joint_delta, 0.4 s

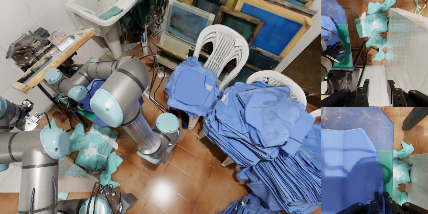R joints 97 -73 109 -126 -90 -1, 520 -58 76, -1 0 -100, -13 99 0, 9. L joints 43 -117 105 -95 -68 -49, 414 148 428, 47 5 -88, -10 99 0, 34. Camera -167 22 1081, 26 -33 -91, -79 -61 0

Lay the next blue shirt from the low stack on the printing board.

R514550524425500514491 L500500500500500500501
